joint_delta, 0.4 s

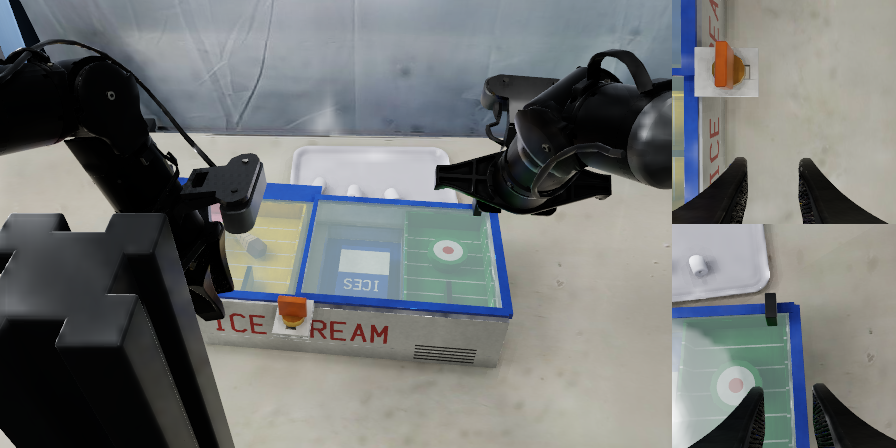R joints 21 83 -55 -22 37 40, 349 -216 181, 58 -4 -81, -8 -100 0, 25. L joints -33 89 -65 -21 64 72, 223 79 160, -3 -33 -94, -100 9 0, 27. Camera -157 -48 592, 75 2 -66, 3 -100 0

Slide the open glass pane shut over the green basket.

R500500500500500500499 L527468525497514528501
